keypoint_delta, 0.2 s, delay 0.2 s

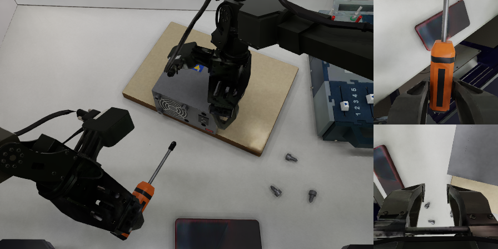R 55 535 284, -5 96 -29, 31 29 91, 30. L -102 465 85, 41 90 -13, 79 -42 -44, 24. Camera 677, -3 89 45, 100 4 0

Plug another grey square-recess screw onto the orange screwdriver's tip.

R526527452519503502549494499 L490494480524473484566462460
